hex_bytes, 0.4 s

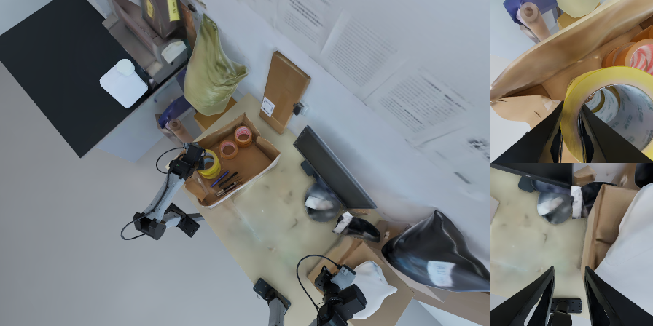R 331 929 -244, 28 88 39, 81 1 -59, 43. L -249 1062 237, -4 93 36, 100 0 10, 22. Camera 1235, 0 98 21, 100 0 0

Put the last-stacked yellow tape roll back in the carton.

8008008008008008008C68A48D75B17C58547D6FFF
